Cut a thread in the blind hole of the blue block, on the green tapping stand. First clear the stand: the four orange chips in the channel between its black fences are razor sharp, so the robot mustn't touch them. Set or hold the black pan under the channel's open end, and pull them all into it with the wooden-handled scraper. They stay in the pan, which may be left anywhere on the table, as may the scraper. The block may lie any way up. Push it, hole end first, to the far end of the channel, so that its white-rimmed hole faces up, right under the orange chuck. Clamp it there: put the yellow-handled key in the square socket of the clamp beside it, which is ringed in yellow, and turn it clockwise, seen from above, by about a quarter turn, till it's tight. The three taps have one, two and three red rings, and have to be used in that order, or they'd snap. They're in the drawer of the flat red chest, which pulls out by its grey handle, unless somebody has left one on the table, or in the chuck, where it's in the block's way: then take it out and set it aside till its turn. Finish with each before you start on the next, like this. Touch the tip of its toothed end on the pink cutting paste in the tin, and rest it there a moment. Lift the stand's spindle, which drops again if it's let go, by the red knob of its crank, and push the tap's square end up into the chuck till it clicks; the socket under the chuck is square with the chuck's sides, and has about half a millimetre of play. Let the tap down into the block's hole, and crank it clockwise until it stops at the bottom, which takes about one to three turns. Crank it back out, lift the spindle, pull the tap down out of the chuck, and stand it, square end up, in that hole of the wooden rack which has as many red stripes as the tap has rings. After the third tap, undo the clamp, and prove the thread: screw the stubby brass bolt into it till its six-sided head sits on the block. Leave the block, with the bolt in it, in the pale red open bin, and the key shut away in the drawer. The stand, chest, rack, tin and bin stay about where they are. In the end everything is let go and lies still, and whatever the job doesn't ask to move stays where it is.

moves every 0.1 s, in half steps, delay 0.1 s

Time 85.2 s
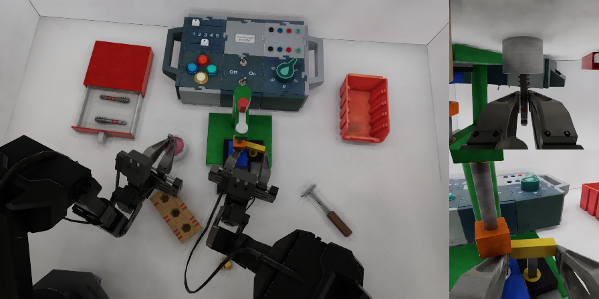C574 R525675304535515593594499465046 L478678309544528585411500546010

L500508496
L500508496
L500508496
L500508496
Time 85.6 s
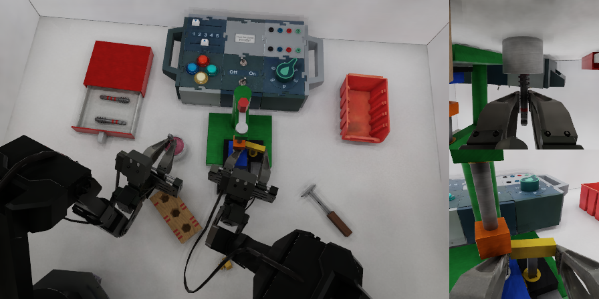C574 R525675304535515592593499464046 L478678309544528585411500546010

L500508496
L500508496
L498506498
L500508496
R500500500500500502514 L498508496
R500500500500500500513 L500508496
R500500500500500500511 L498508496
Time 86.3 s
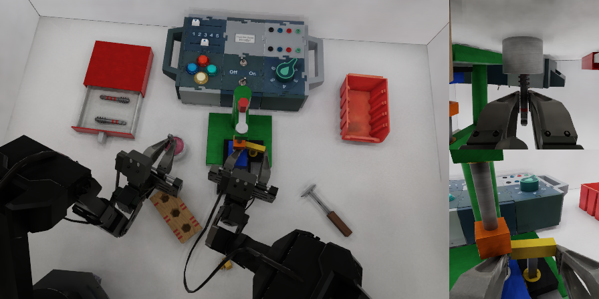C574 R525675304535515592593499464051 L478678309544528585411500546010

L500508496
L498506498
L498508496
L498508496
R504502502 L500508496
L500508496
R508500501500488500500 L500506496
R514500501500476500500 L500506496
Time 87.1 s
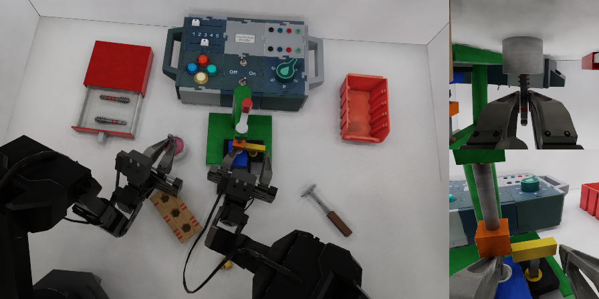C574 R525675304534514593594500466057 L478678309544528585411500546010

R522500498498470500500 L500508496
R526496500498468500500 L500506496
R514486473500480500500 L500506496
R503478444500492500500 L498508496
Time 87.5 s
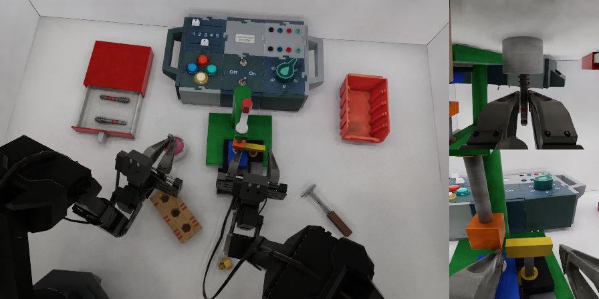C574 R527676304518515597598500482057 L478678309544528585411500546010

R493476436 L500508496
R487456437 L500508496
R497438444 L500508496
R501442460493496515500 L500508496
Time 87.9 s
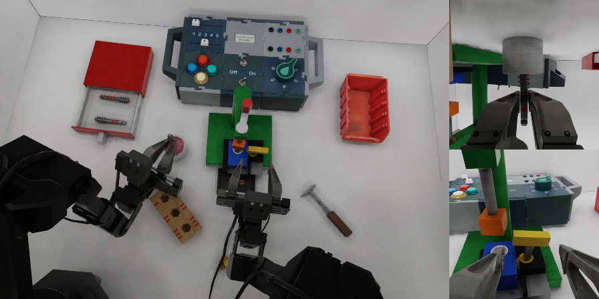C574 R525671294515515598599500485057 L478678309544528585411500546010

R502460476484492527500 L500508496
R505474490479492536500 L500508496
R508478495479492536500 L498508496
R510476501481496538500 L500508496
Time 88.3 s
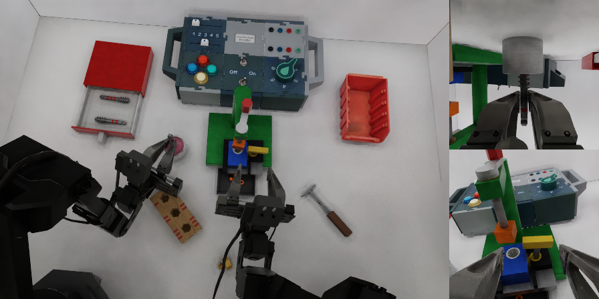C574 R524664290507525597598516489057 L478678309544528585411500546010

R510476501481496538500 L498508496
R508478501479496538500 L500506496
R508476501479496538500 L498508496
R508476501479498538500 L500506496
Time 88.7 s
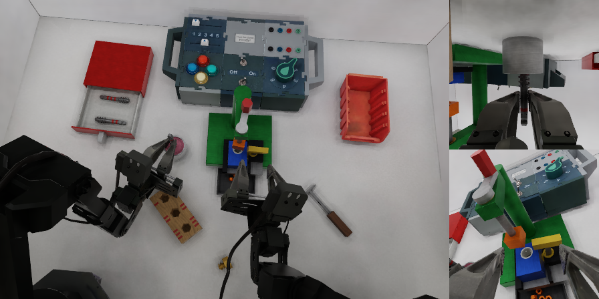C574 R523659290496536593592538489057 L478678309544528585411500546010

R508478499479498538500 L500508496
R506476500479498538500 L498508496
R504474502479498538500 L498508496
R504472502477498536500 L498508496
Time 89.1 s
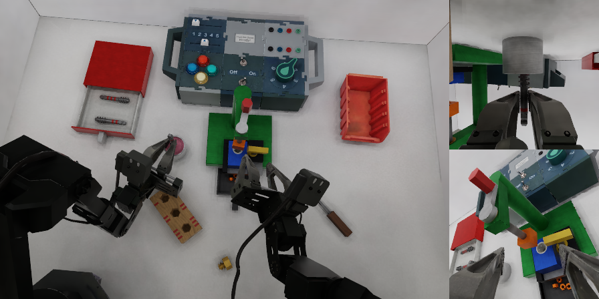C574 R524654291484545588580559484057 L478678309544528585411500546010

R506474500477498536500 L498508498
R506472500475498534500 L498508496
R504472500475496534500 L498506496
R502466502473496532500 L498508496
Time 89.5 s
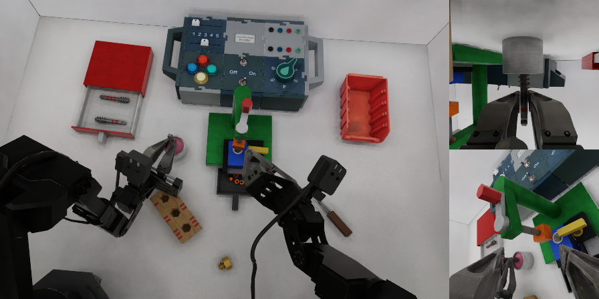C574 R523648291471552581564573476057 L478678309544528585411500546010

R500462506472496530500 L498508498
R499452508468498529500 L498508496
R497448510468496527500 L500506498
R495450516464498523500 L500508496
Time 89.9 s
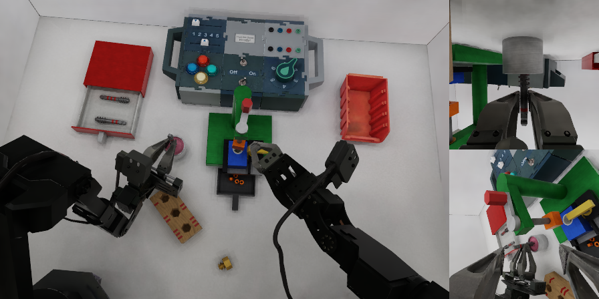C574 R524640291458560568548578460057 L478678309544528585411500546010

R494452521461496519500 L500506496
R494460527460496507500 L500508496
R495464533460498501500 L500508496
R493480533457498491500 L500508496
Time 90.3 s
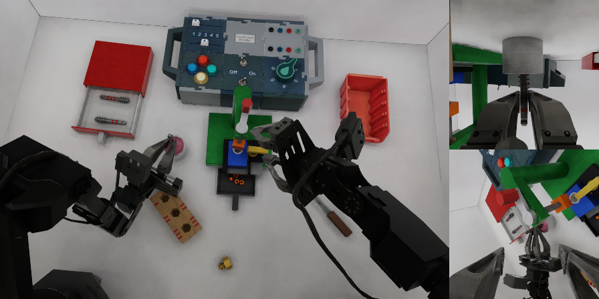C574 R522634293451569554540572444057 L478678309544528585411500546010

R493486537457500487500 L498508496
R493492541460502483500 L500508496
R494496545460504479500 L500508496
R492500549462506477500 L498508496
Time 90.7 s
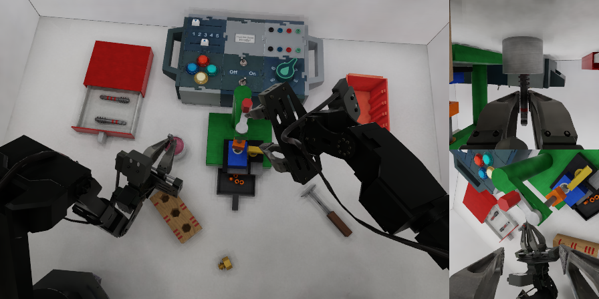C574 R520631299457584534544552427057 L478678309544528585411500546010

R492502549464508475500 L500508496
R492502549467512471500 L500508496
R490502545471512470500 L500506496
R490500529482506479500 L500508496
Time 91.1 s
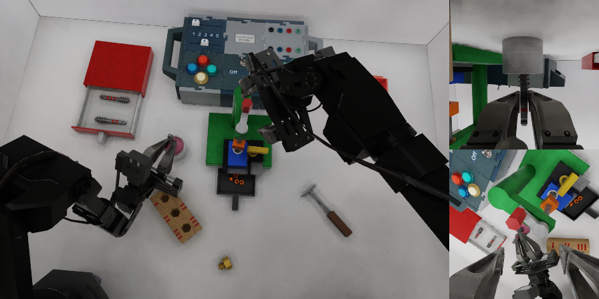C574 R519632307472595517544528415057 L478678309544528585411500546010

R490504523484506481500 L500508496
R492504523486510481500 L500506496
R490504521486510479500 L500508496
R491502513491506487500 L498508496
